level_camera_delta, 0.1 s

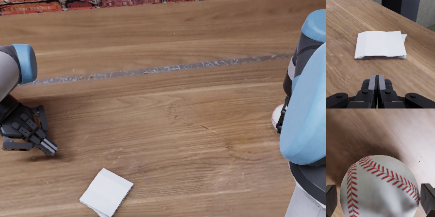R 290 845 577, 0 100 0, -51 0 -86, 81. L -248 830 487, 76 45 -46, -51 -1 -86, 1. Camera 888, 0 81 58, 100 0 0

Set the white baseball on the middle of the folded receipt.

R500499499500500500477 L500500500500500500499
